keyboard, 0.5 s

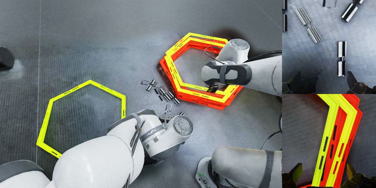R 391 790 468, 3 100 6, -1 6 -100, 88. L 133 836 150, 0 100 4, 99 1 -11, 88. Camera 925, 0 89 46, 100 0 0

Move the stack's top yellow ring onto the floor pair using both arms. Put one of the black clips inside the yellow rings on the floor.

R> d5 f28 w7 k2 e9 j2 L> d26 f38 w3 k1 e1
